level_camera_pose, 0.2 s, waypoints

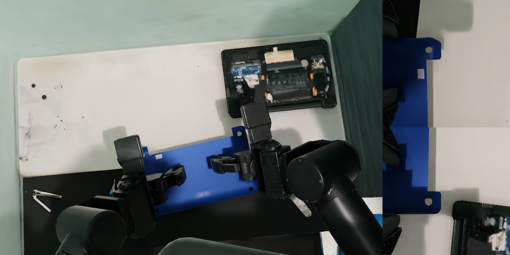R 104 1134 111, -22 95 22, 95 16 25, 71. L -81 1134 67, 8 94 32, 97 -16 20, 72. Camera 1186, 0 99 15, 100 0 0
R526784278478595522595516525071 L480783267508594532597484520072

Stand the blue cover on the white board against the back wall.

R520779288474591533595519524070 L474779280507590543598485514070
